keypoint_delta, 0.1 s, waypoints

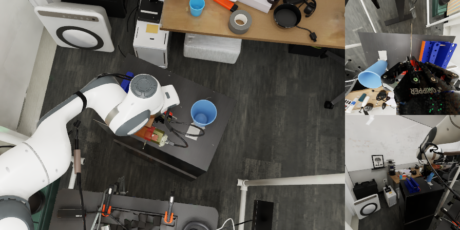R -61 1127 255, 3 100 -2, -92 4 40, 16. Camera 1257, 0 97 23, 100 0 0

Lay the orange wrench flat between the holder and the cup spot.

R527558551440483428468480416
